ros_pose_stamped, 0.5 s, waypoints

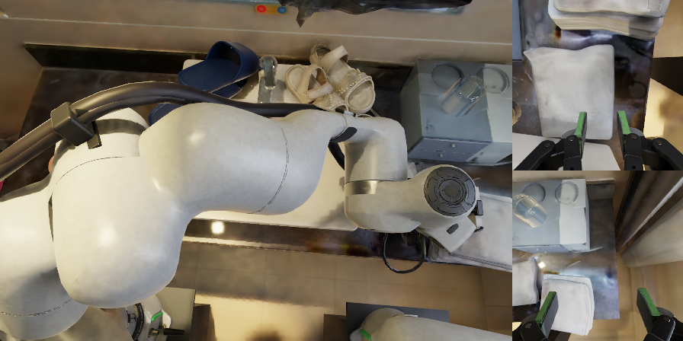R 350 -650 398, 49 1 -87, 0 -100 -2, 91. L 271 -304 144, 14 -18 -97, -99 -8 -12, 39. Camera 70 -3 946, 33 4 -94, 8 -100 -2
right_pose: {position: {x: 0.3504, y: -0.6496, z: 0.3985}, orientation: {x: -0.968, y: 0.004, z: -0.251, w: 0.007}}
right_gripper: {position: 0.0908}
left_pose: {position: {x: 0.2712, y: -0.3035, z: 0.1442}, orientation: {x: 0.725, y: -0.679, z: 0.112, w: 0.019}}
left_gripper: {position: 0.0395}

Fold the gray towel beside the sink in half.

left_pose: {position: {x: 0.2705, y: -0.3060, z: 0.0372}, orientation: {x: 0.702, y: -0.704, z: 0.111, w: 0.012}}
left_gripper: {position: 0.0399}
